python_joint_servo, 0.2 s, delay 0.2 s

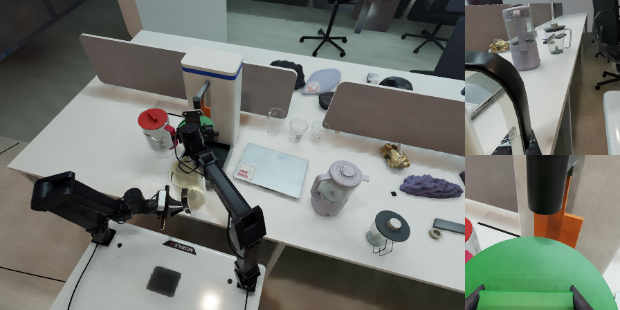R joints 46 95 93 -16 25 6, 405 19 341, 88 35 -31, 37 -93 1, 64. L joints -57 76 10 66 16 10, 153 -13 165, 29 -96 -1, -95 -29 -14, 11. Camera -210 -290 1056, 58 15 -80, 27 -96 1
right.servo_j([0.807, 1.667, 1.629, -0.281, 0.434, 0.101])
right.gripper.move(0.064)
left.servo_j([-1.000, 1.328, 0.180, 1.154, 0.286, 0.183])
left.gripper.move(0.011)

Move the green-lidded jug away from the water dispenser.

right.servo_j([0.756, 1.534, 1.499, -0.366, 0.063, -0.052])
right.gripper.move(0.023)
left.servo_j([-1.000, 1.329, 0.179, 1.158, 0.286, 0.181])
left.gripper.move(0.000)
